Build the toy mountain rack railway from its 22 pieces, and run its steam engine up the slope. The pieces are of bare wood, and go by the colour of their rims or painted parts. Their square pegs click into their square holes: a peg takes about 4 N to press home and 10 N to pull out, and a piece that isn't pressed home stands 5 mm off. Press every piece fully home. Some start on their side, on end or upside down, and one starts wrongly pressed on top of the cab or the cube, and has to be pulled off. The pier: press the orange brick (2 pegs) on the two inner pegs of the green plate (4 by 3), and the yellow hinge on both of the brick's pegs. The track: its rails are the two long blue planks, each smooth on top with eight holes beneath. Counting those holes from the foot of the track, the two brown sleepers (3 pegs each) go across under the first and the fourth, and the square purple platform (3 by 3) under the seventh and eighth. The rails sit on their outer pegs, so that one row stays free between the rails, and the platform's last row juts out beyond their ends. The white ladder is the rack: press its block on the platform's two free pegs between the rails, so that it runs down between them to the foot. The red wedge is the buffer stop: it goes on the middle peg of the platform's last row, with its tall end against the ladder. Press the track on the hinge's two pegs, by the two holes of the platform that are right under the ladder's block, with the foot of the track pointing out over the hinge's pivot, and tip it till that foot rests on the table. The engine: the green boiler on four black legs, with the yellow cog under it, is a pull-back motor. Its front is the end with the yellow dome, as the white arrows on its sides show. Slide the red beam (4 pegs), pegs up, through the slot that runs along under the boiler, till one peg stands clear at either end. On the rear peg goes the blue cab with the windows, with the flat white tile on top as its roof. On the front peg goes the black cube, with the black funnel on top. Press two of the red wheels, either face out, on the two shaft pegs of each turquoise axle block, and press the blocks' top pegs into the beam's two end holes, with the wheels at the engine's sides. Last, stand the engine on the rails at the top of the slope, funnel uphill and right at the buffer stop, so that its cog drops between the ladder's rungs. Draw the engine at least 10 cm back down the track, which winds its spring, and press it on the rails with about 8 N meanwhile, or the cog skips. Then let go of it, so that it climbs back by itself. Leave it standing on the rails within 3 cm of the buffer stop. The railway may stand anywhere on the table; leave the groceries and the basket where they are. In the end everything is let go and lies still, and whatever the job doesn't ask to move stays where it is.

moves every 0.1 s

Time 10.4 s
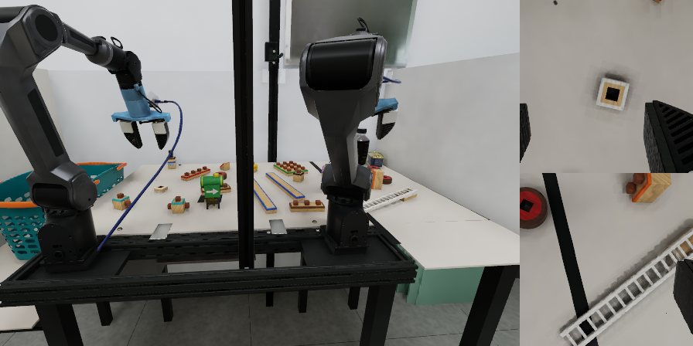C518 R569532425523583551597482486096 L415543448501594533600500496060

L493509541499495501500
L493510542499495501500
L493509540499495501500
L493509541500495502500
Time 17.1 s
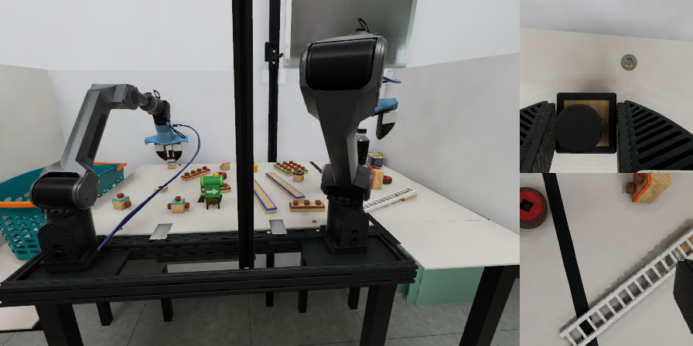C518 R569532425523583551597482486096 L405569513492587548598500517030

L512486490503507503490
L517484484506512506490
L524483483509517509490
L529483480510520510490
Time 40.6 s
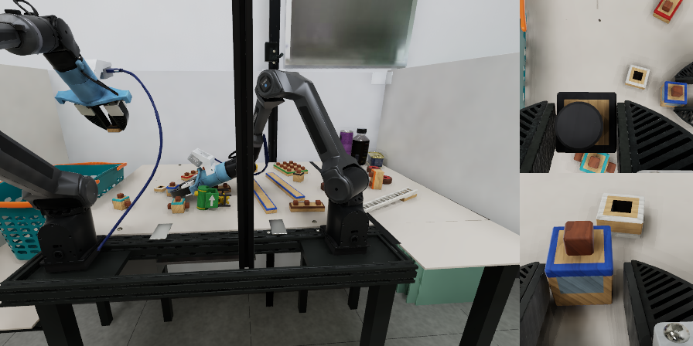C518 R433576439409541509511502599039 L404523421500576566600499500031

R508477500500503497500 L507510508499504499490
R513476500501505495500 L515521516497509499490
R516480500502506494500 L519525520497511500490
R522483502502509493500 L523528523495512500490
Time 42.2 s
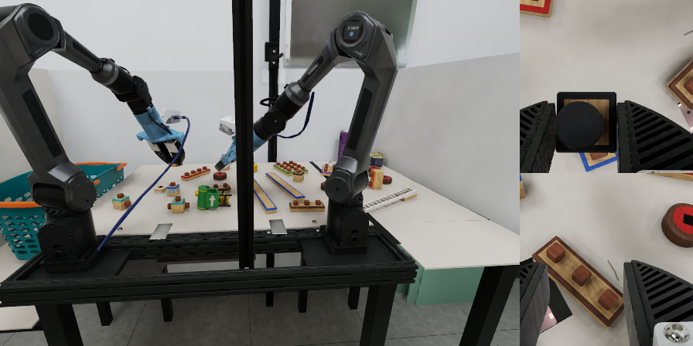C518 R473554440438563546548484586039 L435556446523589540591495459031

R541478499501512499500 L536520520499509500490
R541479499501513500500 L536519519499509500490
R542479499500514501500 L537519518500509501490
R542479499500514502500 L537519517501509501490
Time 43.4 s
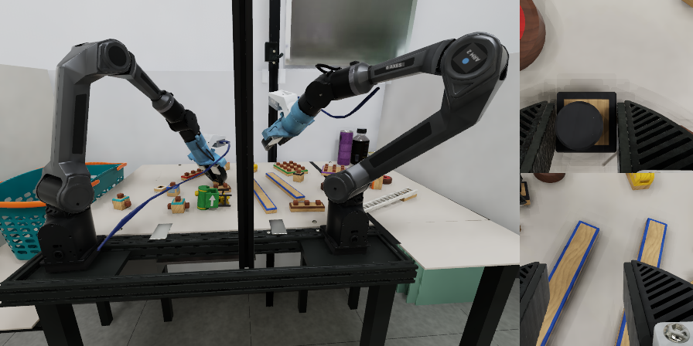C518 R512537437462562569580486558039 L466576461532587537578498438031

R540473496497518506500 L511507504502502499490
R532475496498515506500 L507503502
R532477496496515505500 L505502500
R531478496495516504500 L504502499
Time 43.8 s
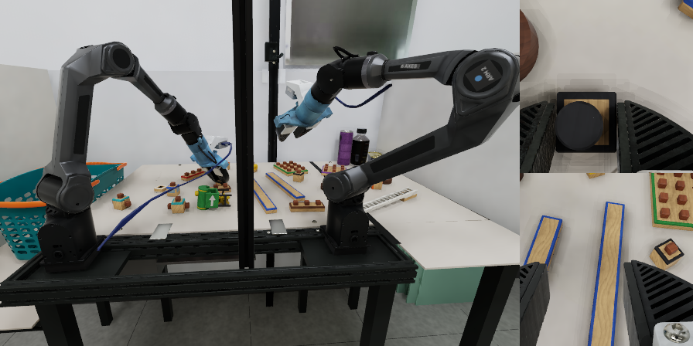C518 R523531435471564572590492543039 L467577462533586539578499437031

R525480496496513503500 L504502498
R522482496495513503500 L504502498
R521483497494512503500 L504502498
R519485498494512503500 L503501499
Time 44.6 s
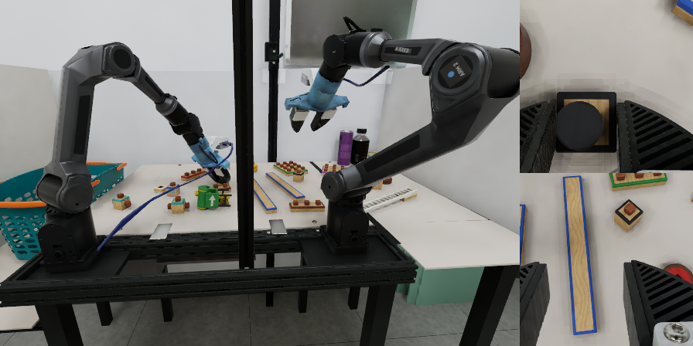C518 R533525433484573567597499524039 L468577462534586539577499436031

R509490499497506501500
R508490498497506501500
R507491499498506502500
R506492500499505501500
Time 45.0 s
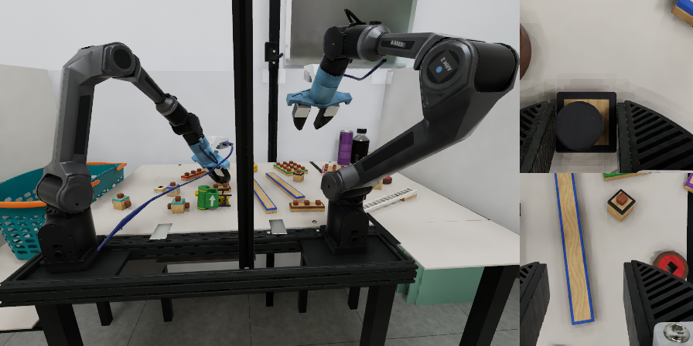C518 R535524432487576564598500520039 L468577462534586539577499436031

R504493501500503501500
R502494501
R502494501
R502494501
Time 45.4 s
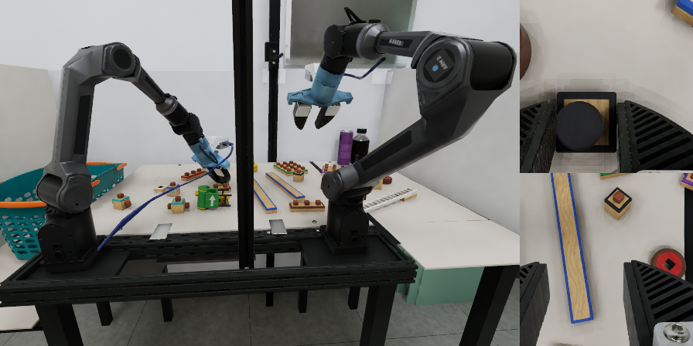C518 R536523432488576564598501518039 L468577462534586539577499436031

R501495501
R501497500
hold
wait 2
L500501499500500501515
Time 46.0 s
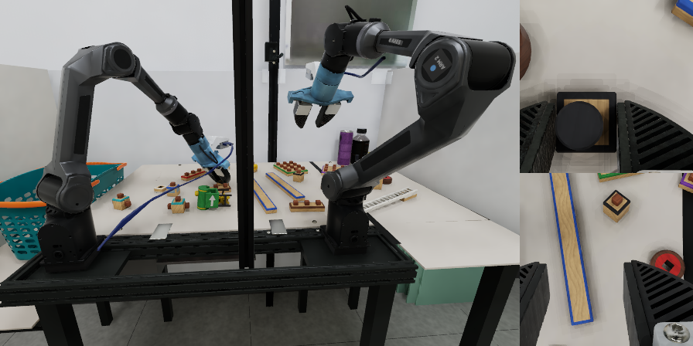C518 R536522433488576564598501517039 L468577462534586539577498436031

L499501499500500501515
L500501499499500500513
hold
hold
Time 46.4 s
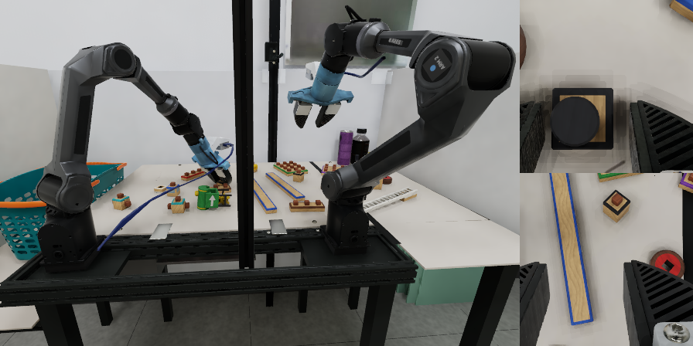C518 R536522433488576564598501517039 L468578461533586538577498436044

L499498501
L499498502
L499499502
hold
hold
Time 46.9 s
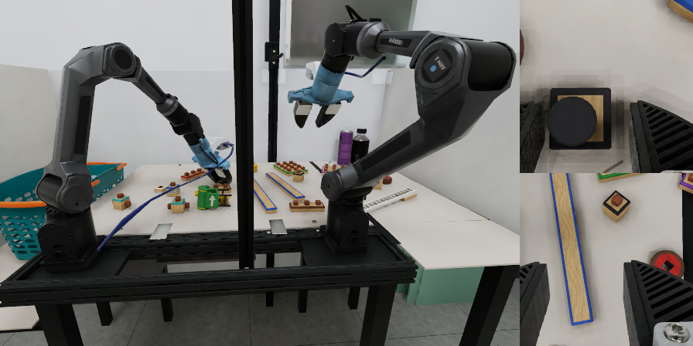C518 R536522433488576564598501517039 L468578461534586537577498436044

hold
L500488500
L500478499
L499480499
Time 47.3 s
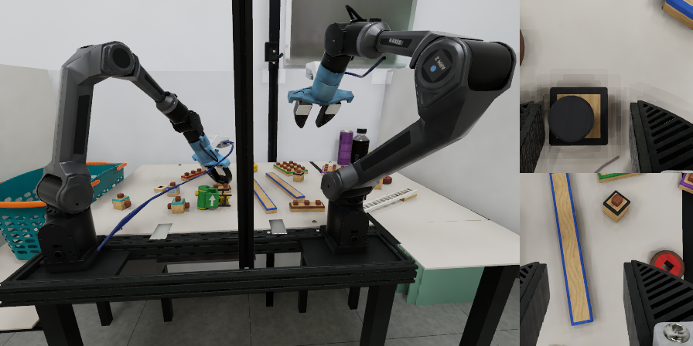C518 R536522433488576564598501517039 L469575461534587537577497436044

L499485500
L499493501
L499496500
L499496501
L500496501
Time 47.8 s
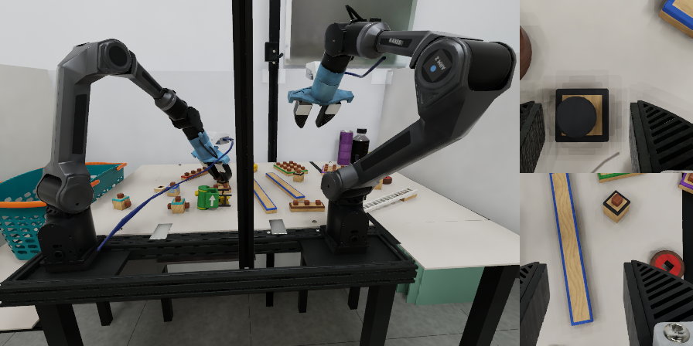C518 R536522433488576564598501517039 L468573461533587537577498436044

L500496501
L500497500
hold
hold
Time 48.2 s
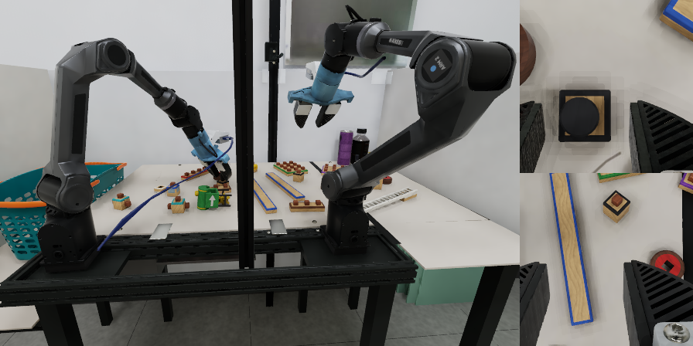C518 R536522433488576564598501517039 L468572461533586538577498436044

hold
hold
L486489493498494499515
L472477486496487498515
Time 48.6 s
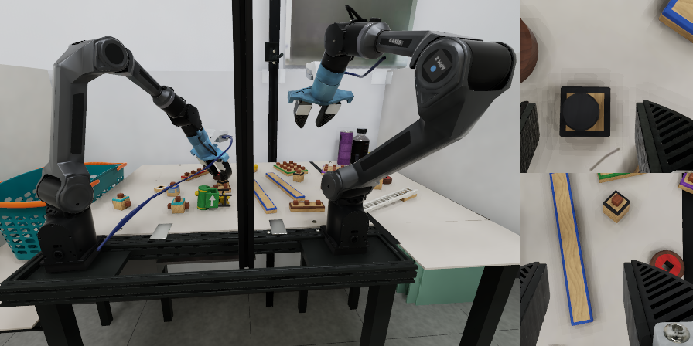C518 R536522433488576564598501517039 L467570460533586538579497439054

L463478479494484499509
L460486477493484500500
L461494476493485501500
L461498475493485502500
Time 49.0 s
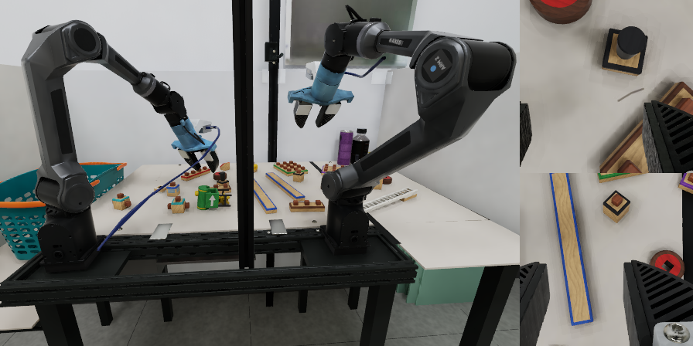C518 R536522433488576564598501517039 L454563453527588539589494454059

L461499475493484503500
L463500477494485503500
L465503478494486503500
L469506480494487503500
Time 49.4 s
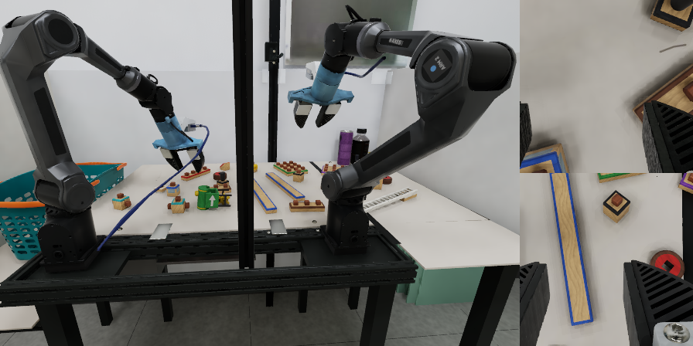C518 R536522433488576564598501517039 L443561446518591538595494470059

L473507482494488503500
L478506485495490503500
L483508488496492503500
L487510490495493503500
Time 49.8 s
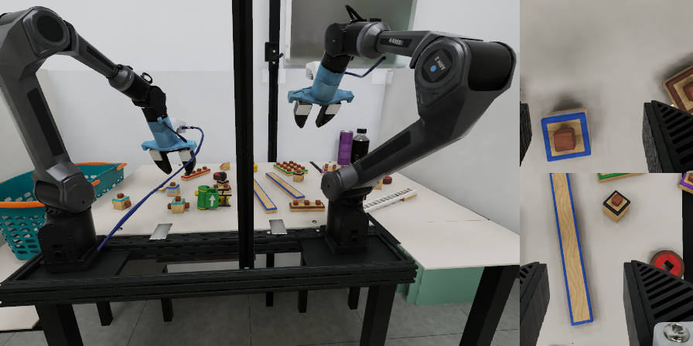C518 R536522433488576564598501517039 L437562442512593536598495480059

L489510491495494503500
L490510491495495503500
L491511492495496503500
L492511492496496503500
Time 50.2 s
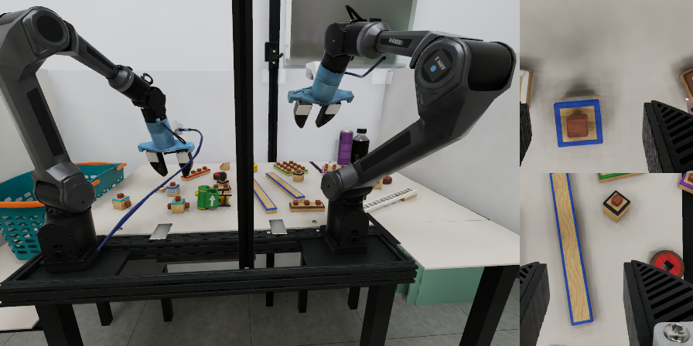C518 R536522433488576564598501517039 L434563441507594533599497487059

L492512492495496503500
L493512492495497503500
L495510493496499502500
L496508495497500502500
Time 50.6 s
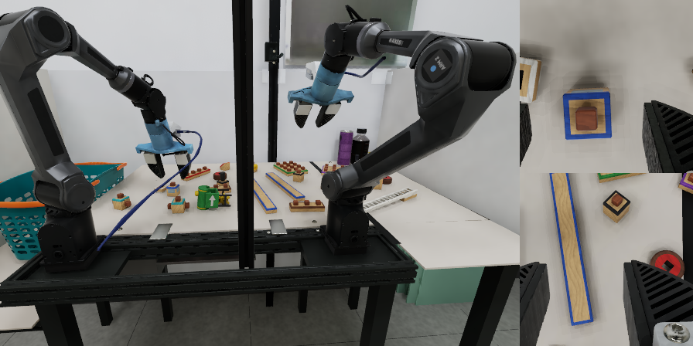C518 R536522433488576564598501517039 L432565440505595531599498490059

L497508496497500502500
L498507496
L498507496
L498506497
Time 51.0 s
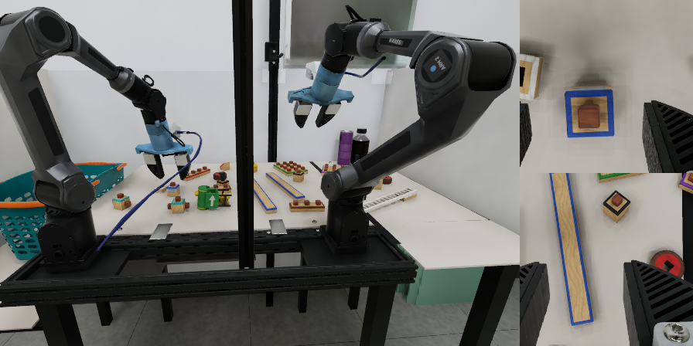C518 R536522433488576564598501517039 L432565439504595530600499490059

L499505497
L499504498
L499502498
L500501499
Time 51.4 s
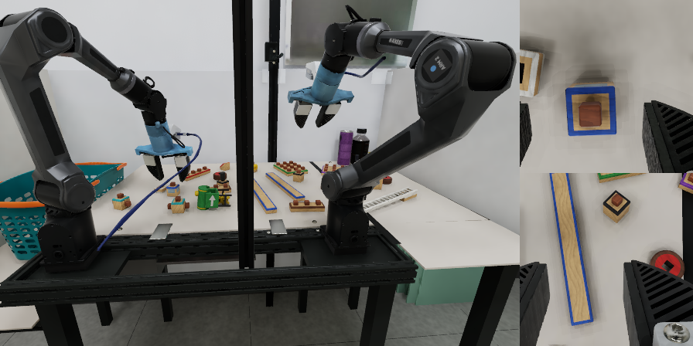C518 R536522433488576564598501517039 L432566439503596529600500490059

hold
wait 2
L500508500501499500500
L500514500501498500500
L502516501
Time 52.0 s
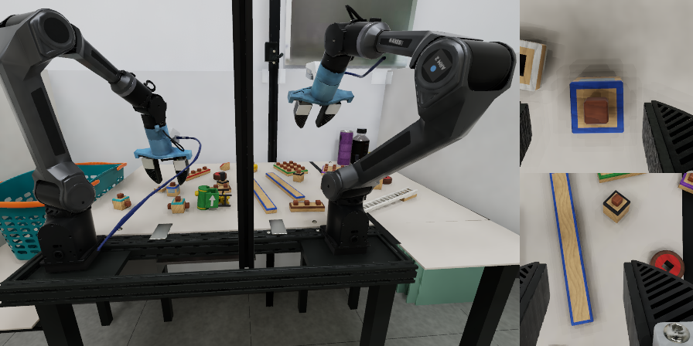C518 R536522433488576564598501517039 L430570437501596528600501492059

L504510504
L505507505
L505506505
L504507504
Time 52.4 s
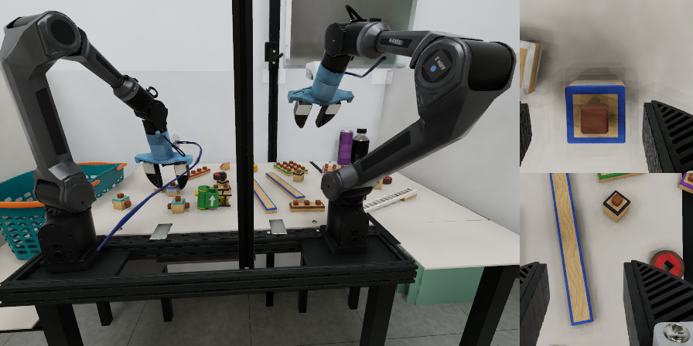C518 R536522433488576564598501517039 L431573438501596528600501493059

L504508503
L504508503
L504507504
L504504504
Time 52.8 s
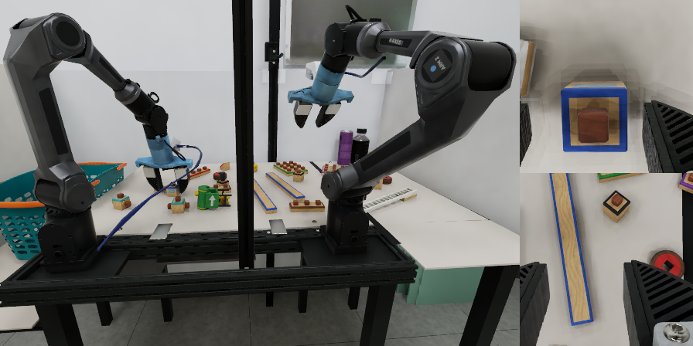C518 R536522433488576564598501517039 L431576438501596528600501493059

L504501504
L504499503
L504499503
L504499503
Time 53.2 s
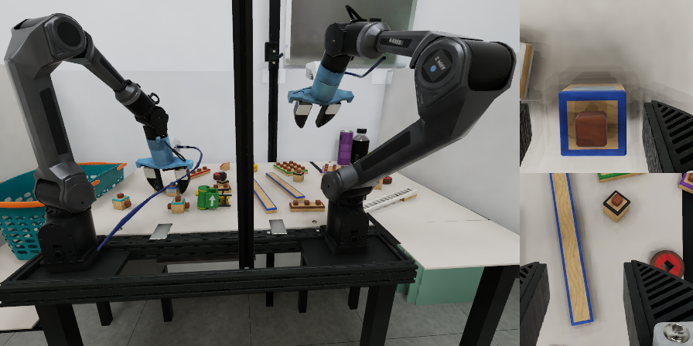C518 R536522433488576564598501517039 L431576438501596529600501493059

L503499503
L502499502
hold
hold
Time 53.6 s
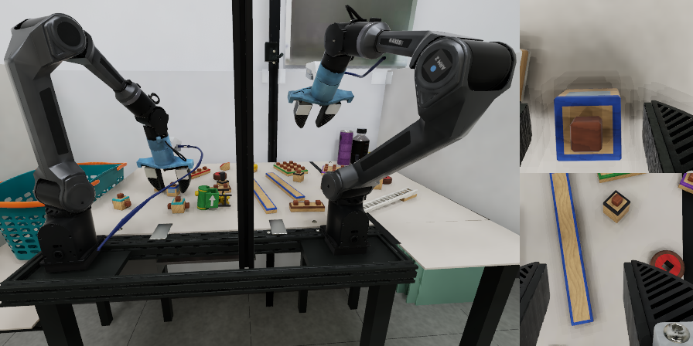C518 R536522433488576564598501517039 L431576439502595530600500492059

hold
L500500500500499499460
L500500500500499500460
L500500500500500500460
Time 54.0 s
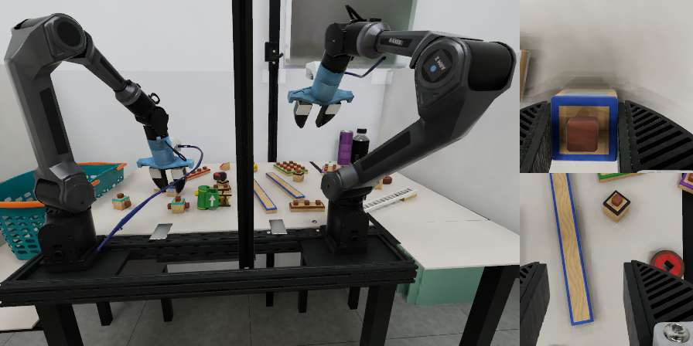C518 R536522433488576564598501517039 L431576439502595530600500493031

L500500499500499500470
L500500500500500500470
L500500500500500500470
hold
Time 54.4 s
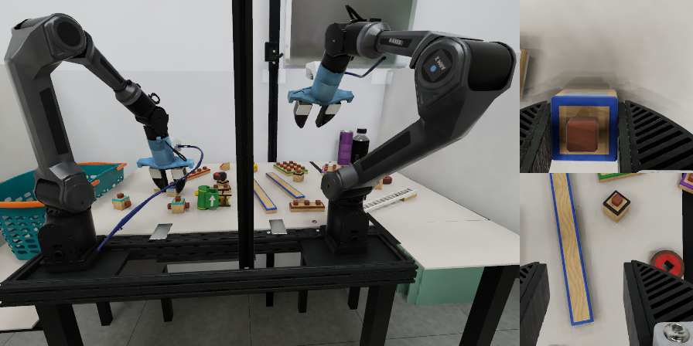C518 R536522433488576564598501517039 L432576439502595530600500493031

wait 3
L500486508501504500490
L500472516502507500490
L501469528503510500490
L502471535502511500490
